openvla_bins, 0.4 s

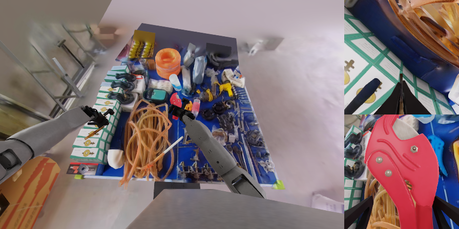R 21 -39 865, -35 -30 89, 84 33 44, 86. L -487 71 874, 7 39 92, 67 67 -33, 4. Base. Head 0 60. Camera 997, 0 -50 -87

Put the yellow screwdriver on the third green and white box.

128 128 128 128 128 128 126 109 144 121 124 166 194 0 128 128 128 128 128
